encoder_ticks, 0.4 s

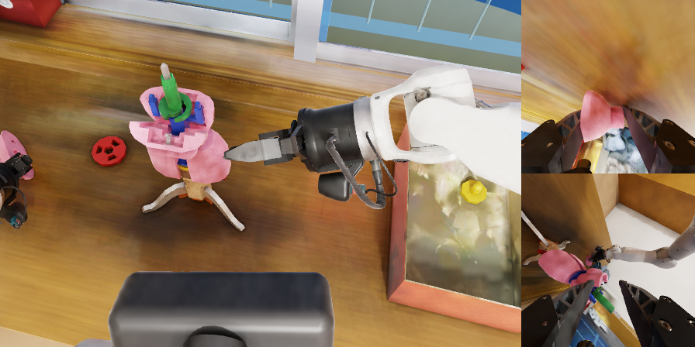R joints 18 -25 -25 -119 -52 -32 -19, 341 10 312, 2 93 -38, -58 32 75, 44. L joints -18 -29 79 -87 26 23 0, 476 486 21, 71 18 -68, -50 81 -31, 47. Camera 0 -25 854, 49 2 -87, 2 -100 -1
2247,1768,1760,692,1456,1688,1837,44,1845,1715,2948,1053,2343,2313,2048,47

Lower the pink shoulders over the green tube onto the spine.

2195,1791,1737,728,1424,1682,1710,45,1845,1715,2948,1053,2343,2313,2048,1
